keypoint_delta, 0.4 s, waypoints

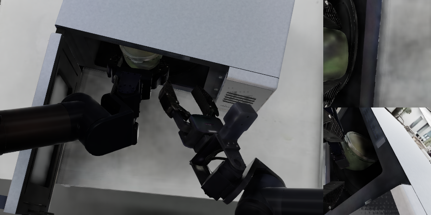R 44 998 304, -32 40 86, 82 57 3, 73. L -51 1085 402, 9 70 71, -99 0 13, 92. Camera 1174, 0 97 25, 100 0 0

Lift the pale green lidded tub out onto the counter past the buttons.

R480501533499510495494503496 L487498470535502501489501495
